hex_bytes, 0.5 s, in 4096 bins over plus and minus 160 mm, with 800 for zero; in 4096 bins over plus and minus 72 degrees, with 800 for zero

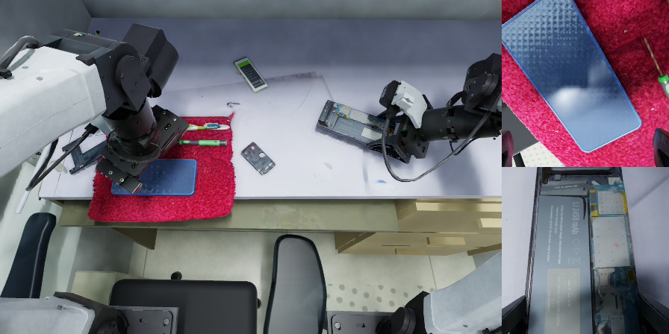R 256 529 314, -59 74 32, 42 -5 90, 70. L -175 469 221, -12 99 5, 52 2 85, 92. Camera 569, -1 91 41, 100 1 0

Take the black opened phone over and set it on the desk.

76280A8958018097F86778008047FF8007FC8070F5
